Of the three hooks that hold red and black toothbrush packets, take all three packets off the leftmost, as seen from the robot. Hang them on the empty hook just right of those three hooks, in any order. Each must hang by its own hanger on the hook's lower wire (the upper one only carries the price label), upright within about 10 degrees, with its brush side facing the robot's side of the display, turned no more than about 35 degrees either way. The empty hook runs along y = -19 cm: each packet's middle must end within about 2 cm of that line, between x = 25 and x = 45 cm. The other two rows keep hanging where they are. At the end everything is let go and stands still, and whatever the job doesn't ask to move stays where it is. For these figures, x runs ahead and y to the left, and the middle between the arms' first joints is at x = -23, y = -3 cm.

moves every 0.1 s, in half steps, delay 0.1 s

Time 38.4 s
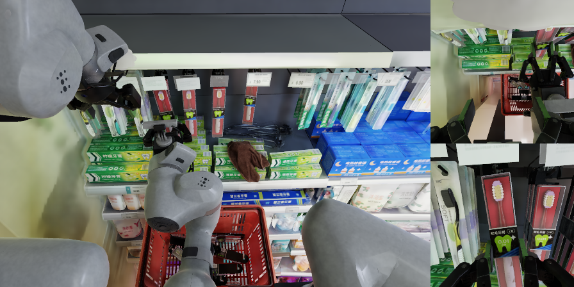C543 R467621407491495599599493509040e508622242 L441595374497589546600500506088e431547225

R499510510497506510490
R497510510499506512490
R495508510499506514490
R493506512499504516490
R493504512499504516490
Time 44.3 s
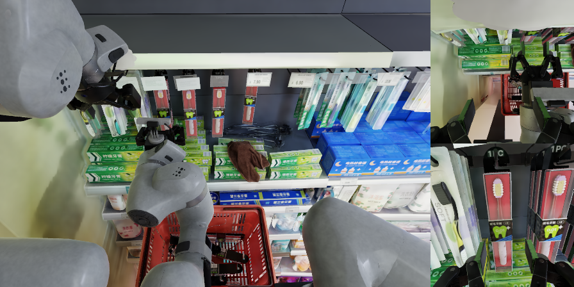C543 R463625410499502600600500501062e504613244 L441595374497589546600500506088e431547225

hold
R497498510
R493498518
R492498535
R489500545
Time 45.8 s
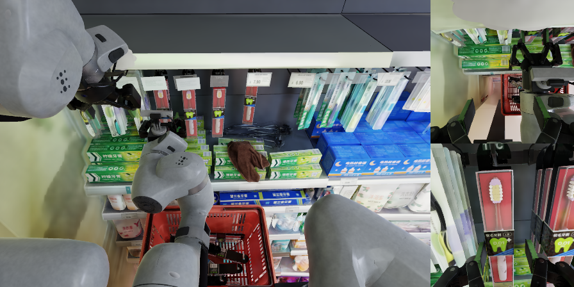C543 R463626419499502600600500501062e499615252 L441595374497589546600500506088e431547225

R487494509
R487494509
R487494509
R489496509502498500460
R493498508502500500460
R496500504502500500460
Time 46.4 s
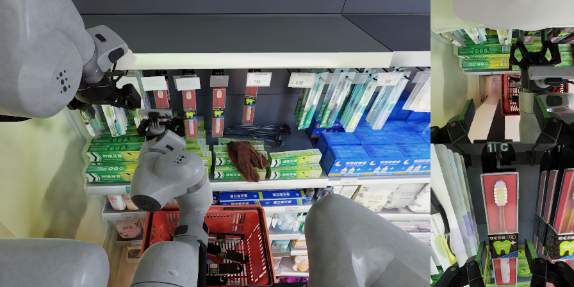C543 R462625419498501600600500502052e498615253 L441595374497589546600500506088e431547225

R498500502502500500460
R500500498500500500460
R500500496500500500460
R500500496500500500460
hold
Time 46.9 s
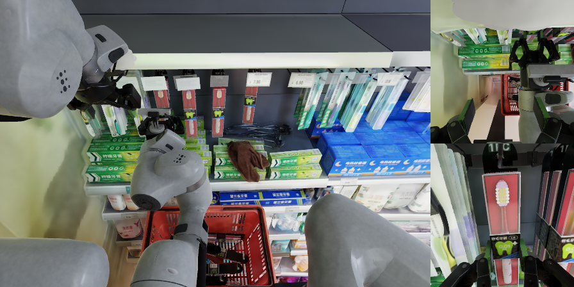C543 R461625420498500600600499502040e498616253 L441595374497589546600500506088e431547225

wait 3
R502496494
R501492492
R503492488
R505494486
R505494488
R505494488
R505494488
R505494490
R505494490
R505496490
R506496494
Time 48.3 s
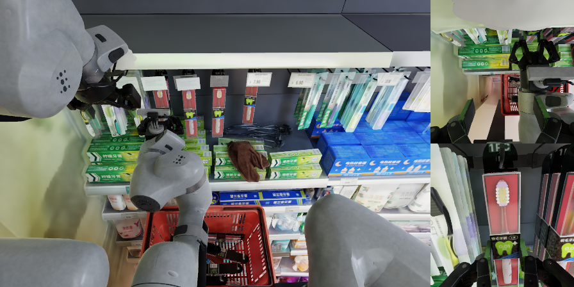C543 R461624419498500600600500502040e499616252 L441595374497589546600500506088e431547225

R506500498
R506500502
R506502504
R504502504
R504504504
R504504504
R504504504
R502504504
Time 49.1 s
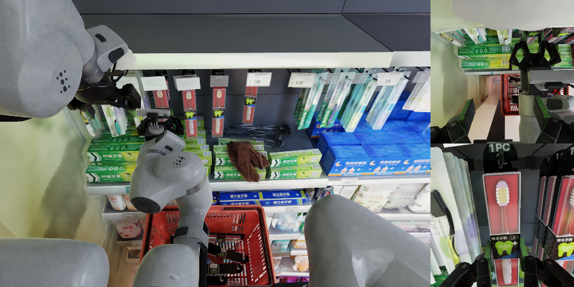C543 R461623418498500600600500502040e499616251 L441595374497589546600500506088e431547225

R502504504
R500504504
R500504504
R500504502
R498504502
R498502500
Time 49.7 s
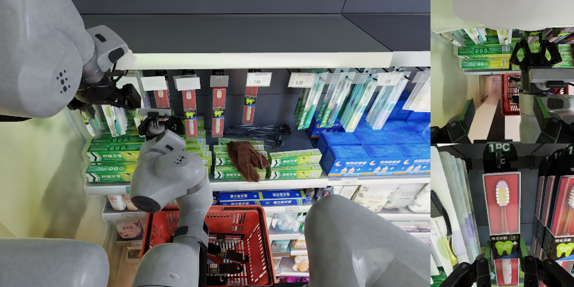C543 R462623418498500600600499502040e499615251 L441595374497589546600500506088e431547225

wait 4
R495502492
R495502484
R497500478
R496496472
R498492468
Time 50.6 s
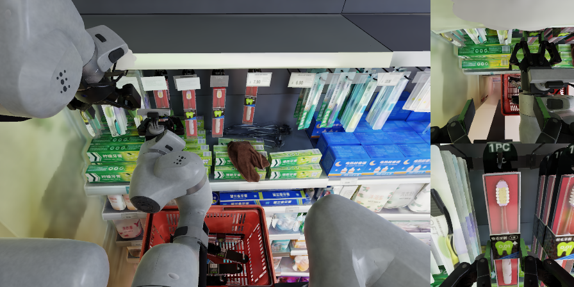C543 R461624418498501600600499502040e499614251 L441595374497589546600500506088e431547225

R504490466
R503488460
R505486454
R509488447
R512492443
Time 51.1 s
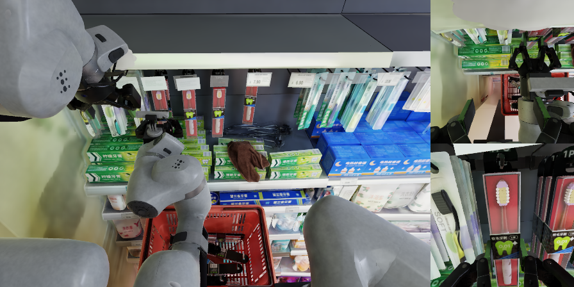C543 R461623414498501600600500502040e501613247 L441595374497589546600500506088e431547225

R533512452
R556534464
R581542479502504500490
R595540488
R586524491504502506490
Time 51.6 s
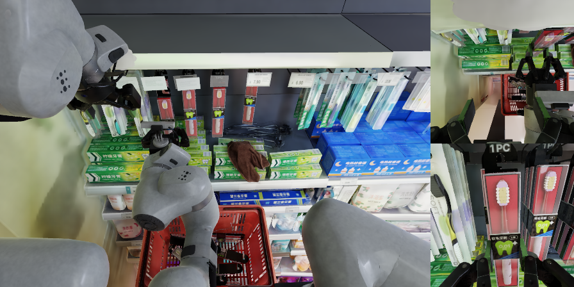C543 R468628408500503600600497500040e506613242 L441595374497589546600500506088e431547225

R588504492506504508490e525536480
R590486494508506507490
R594480494510508507490
R598480494510508507490
R600480492510508507490
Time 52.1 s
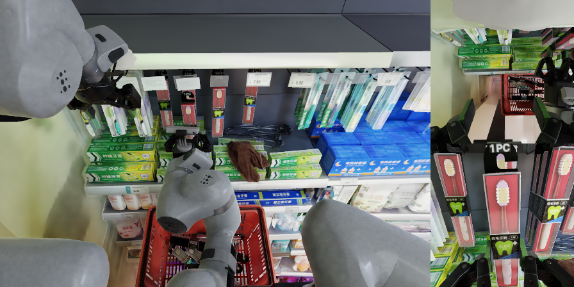C543 R485632408506504600600496494040e507615240 L441595374497589546600500506088e431547225

R600480492510508507490
R600478494510508507490
R598478494510508507490
R586476495508506507490
R582476497508506507490
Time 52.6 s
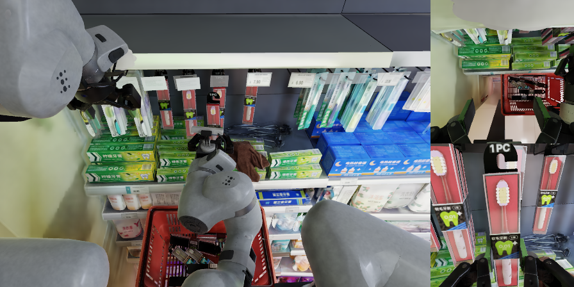C543 R504633409514504599599496486040e508616239 L441595374497589546600500506088e431547225

R582476501508506507490
R586480502508506507490
R589482506508506507490
R579482509508504507490
R569480510510504507490
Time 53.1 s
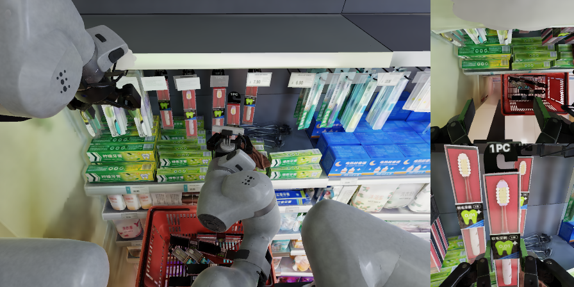C543 R519633409520504598598496480040e508616240 L441595374497589546600500506088e431547225

R561478508510502507490
R557478506510500505490
R553470507510500505490
R549462509512498505490
R537452510512498505490
